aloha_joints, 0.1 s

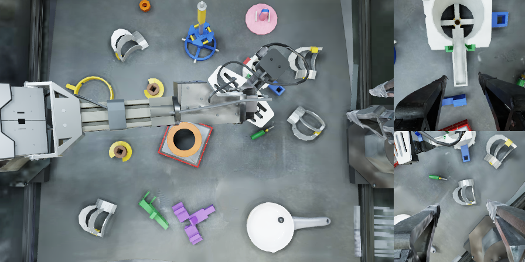R joints -23 -52 43 0 71 30, 72 -288 242, 19 40 -89, 64 -75 -20, 60. L joints 7 41 -26 19 61 -49, 123 -101 69, 30 -22 -93, -67 -74 -4, 40. Camera -4 6 721, 6 0 -100, 0 -100 0
[0.130, 0.713, -0.455, 0.324, 1.062, -0.850, 0.67, -0.409, -0.907, 0.744, -0.007, 1.247, 0.519, 1.00]

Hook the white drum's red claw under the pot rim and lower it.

[0.140, 0.725, -0.469, 0.342, 1.045, -0.850, 0.69, -0.398, -0.909, 0.735, -0.011, 1.246, 0.525, 1.00]
